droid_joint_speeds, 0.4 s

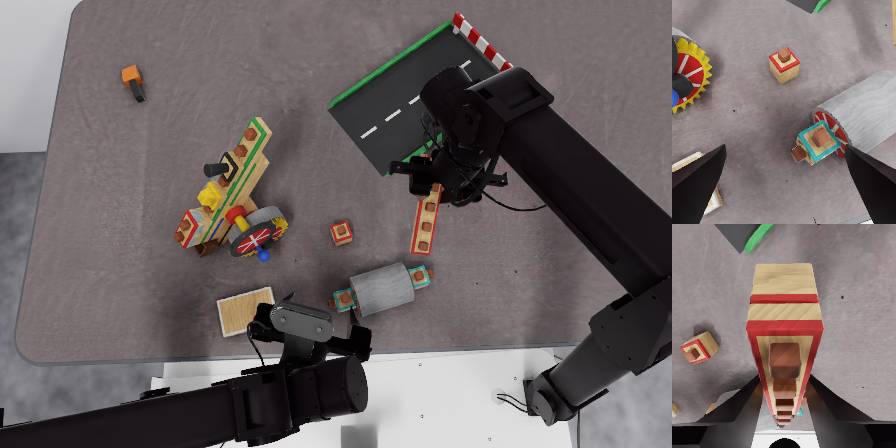R joints 25 108 95 -77 -8 32, 310 -130 128, -7 13 -99, -13 -98 -12, 31. L joints -82 76 41 -31 -42 -56, 152 52 89, 69 -21 -70, -28 -96 1, 91. Camera 76 32 765, 30 -1 -95, -5 -100 0

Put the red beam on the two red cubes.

[-0.02, 0.02, -0.15, 0.26, -0.41, 1.14, 1.00, -0.01, 0.01, 0.01, 0.00, 0.00, -0.02, 0.00]
